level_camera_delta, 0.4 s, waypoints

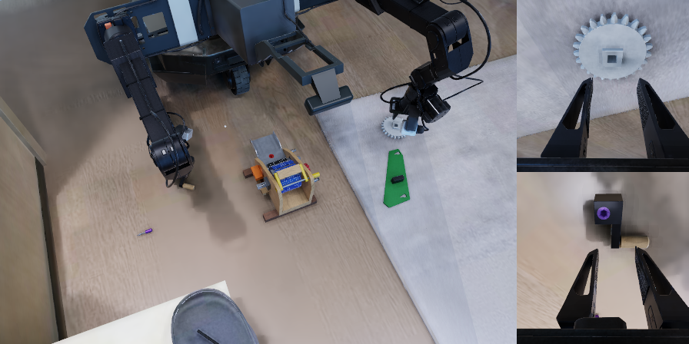R -234 1057 641, 3 99 10, 96 0 -29, 34. L 461 1039 826, 3 98 18, -98 0 18, 37. Camera 1129, 0 86 52, 100 0 0

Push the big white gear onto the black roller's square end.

R500500502501500500501 L502526504499500499501
